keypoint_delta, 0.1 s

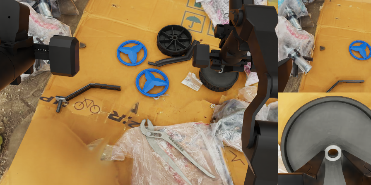R 240 654 381, 1 100 10, 100 0 -10, 15. L -184 399 295, 9 61 78, 99 1 -12, 86. Camera 700, 0 91 42, 100 0 0

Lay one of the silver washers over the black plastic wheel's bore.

R500499500485500501515500498 L500500500504500499495500501
